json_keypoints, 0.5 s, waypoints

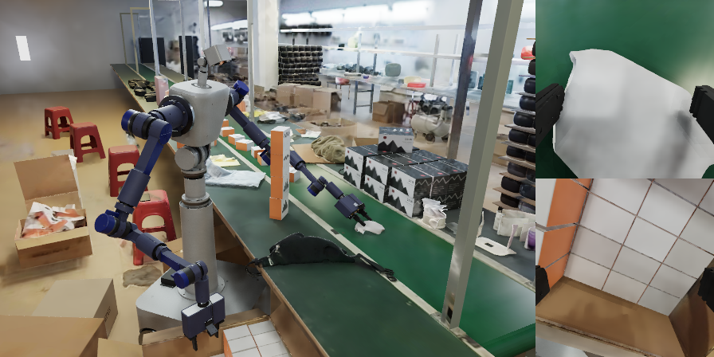R 345 -639 335, 1 -1 -100, -44 -90 0, 81. L 771 146 500, 80 -28 -52, -27 -96 10, 70. Camera 933 -1609 1333, -33 88 -34, 94 35 0
{"right": {"points": [343.9, -638.1, 454.6, 367.8, -593.4, 334.6, 323.1, -684.5, 334.7]}, "left": {"points": [674.8, 179.3, 562.5, 759.1, 102.4, 504.3, 783.5, 188.7, 495.3]}}

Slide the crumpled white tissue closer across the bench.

{"right": {"points": [344.0, -638.1, 454.7, 368.0, -593.1, 334.7, 323.1, -684.7, 334.7]}, "left": {"points": [545.2, 267.1, 587.7, 622.0, 201.6, 509.5, 636.7, 287.0, 500.9]}}
